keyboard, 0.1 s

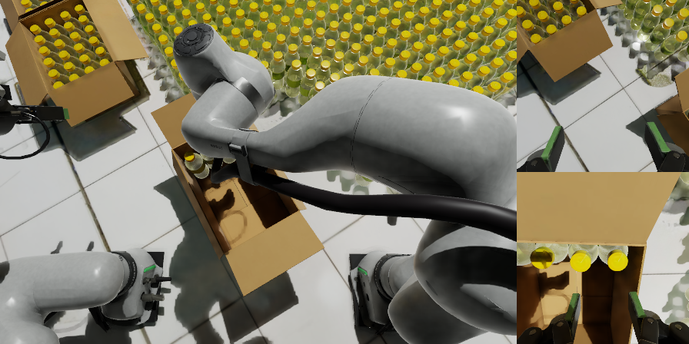R -100 691 326, 4 100 1, 83 -4 55, 57. L -488 527 295, 0 88 48, 100 0 0, 91. Camera 929, -4 96 28, 100 4 0

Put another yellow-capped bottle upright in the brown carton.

R> d14 s3 q1 z3
